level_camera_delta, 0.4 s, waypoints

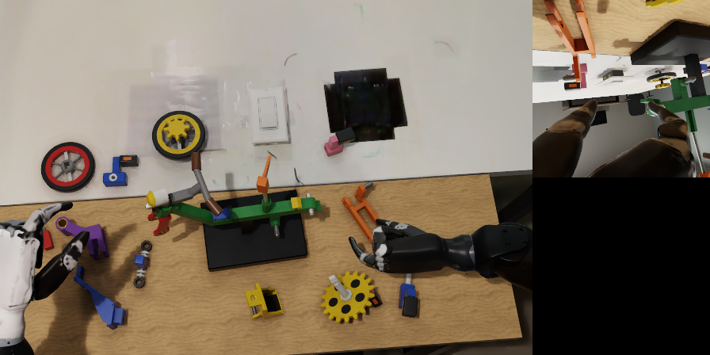R 161 1016 293, -55 51 66, -81 -14 -57, 49, tips 16 81 171, 14 143 190, 6 91 124, -8 97 116, -31 110 118. L -245 816 248, 68 25 69, -28 -78 55, 38, tips -12 92 164, -12 152 170, -3 110 116, 11 112 111, 35 114 109. Camera 1118, 0 94 35, 100 0 0

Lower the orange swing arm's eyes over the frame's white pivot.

R529556510509506490507t500500500i500500500 L500500500500500500506t500500500i500499500
